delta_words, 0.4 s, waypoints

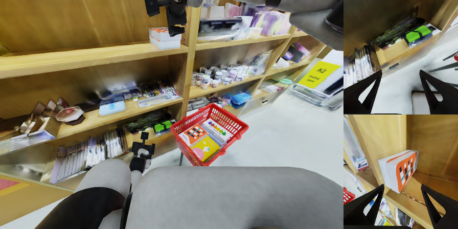R -5 37 596, -26 53 80, -16 -85 51, 88. L -185 633 335, -12 64 76, 98 20 -1, 89. Base. Camera 138, 0 72 70, 100 0 0

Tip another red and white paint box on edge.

R right 2 up 14 near 6 tipaway 1 cw 1 open 1 L right 0 tipright 1 B500500500
